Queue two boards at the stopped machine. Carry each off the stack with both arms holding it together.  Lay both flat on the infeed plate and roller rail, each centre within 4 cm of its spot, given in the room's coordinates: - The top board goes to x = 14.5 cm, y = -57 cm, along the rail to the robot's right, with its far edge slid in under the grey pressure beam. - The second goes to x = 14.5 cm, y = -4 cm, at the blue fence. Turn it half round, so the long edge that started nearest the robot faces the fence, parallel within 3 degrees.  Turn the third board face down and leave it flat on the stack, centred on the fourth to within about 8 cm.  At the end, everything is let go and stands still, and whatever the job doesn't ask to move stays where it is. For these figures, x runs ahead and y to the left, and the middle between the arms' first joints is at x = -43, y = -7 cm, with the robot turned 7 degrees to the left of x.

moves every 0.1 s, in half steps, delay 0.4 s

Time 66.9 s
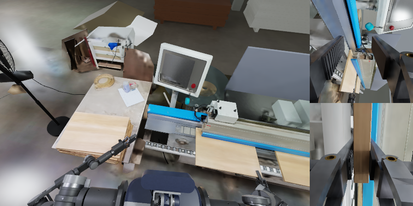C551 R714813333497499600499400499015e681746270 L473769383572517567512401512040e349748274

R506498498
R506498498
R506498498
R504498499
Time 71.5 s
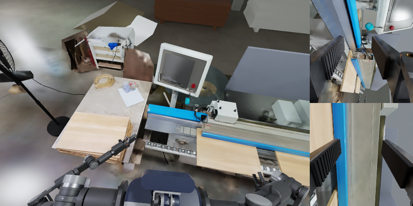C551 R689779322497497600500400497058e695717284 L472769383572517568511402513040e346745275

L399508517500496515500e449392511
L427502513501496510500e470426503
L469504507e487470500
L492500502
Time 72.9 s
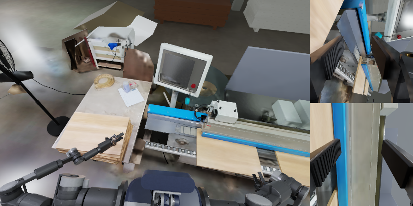C551 R689779322497497600500400497058e695717284 L443774387568529567522404519040e330711282

L470500505e498482492
L492502500
hold
hold
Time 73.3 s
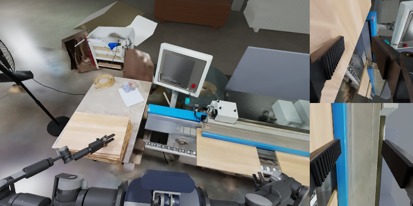C551 R689779322497497600500400497058e695717284 L426778387564536567525407527040e327700281

hold
L500508500
L500516500
L500518500
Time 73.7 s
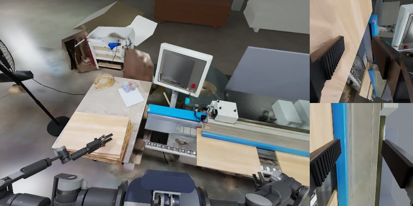C551 R689779322497497600500400497058e695717284 L424778387564537568525407527040e327699280

L500516500
L499514496
L496512495
L493512492
L491510492
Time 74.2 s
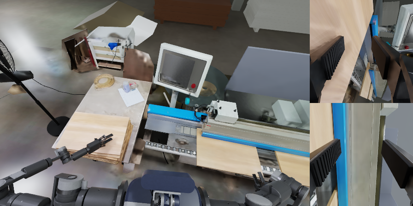C551 R689779322497497600500400497058e695717284 L424780388563537568525407527040e327700280

L491508490498502501500
L490508488
L486506487
L484506482498502501500
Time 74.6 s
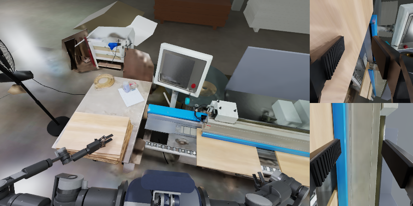C551 R689779322497497600500400497058e695717284 L424780387564535568524406525040e327700280

L482508480
L481506485501502502500
L482508482
L480508483498502501500
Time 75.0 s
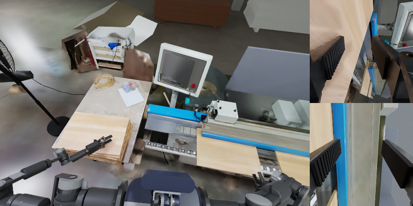C551 R689779322497497600500400497058e695717284 L423780385566535567524406525039e327699280

L480508483
L481506485498502501500
L480508483
L480508483499502502500
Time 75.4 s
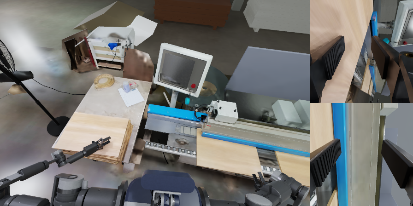C551 R689779322497497600500400497058e695717284 L420780381567534566525406524038e326696278

L480508483
L480508483498502501500
L480508483
L480508483499502502500
